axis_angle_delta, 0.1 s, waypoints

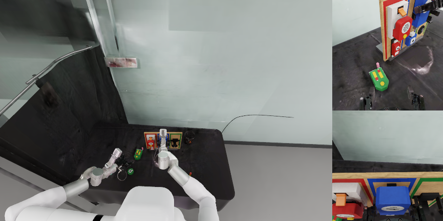R 551 -7 214, 85 7 -52, 9 -100 1, 54. L 418 225 155, 72 -48 -50, -55 -83 0, 65. Camera -41 -64 1186, 67 5 -74, 8 -100 1

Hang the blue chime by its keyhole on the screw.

right position: 0.5 0.1 -0.4; rotation: 0.87 0.40 -0.27 0.6; gripper: 4.0
left position: 0.0 0.1 -0.1; rotation: 0.43 0.32 -0.84 0.6; gripper: 6.7
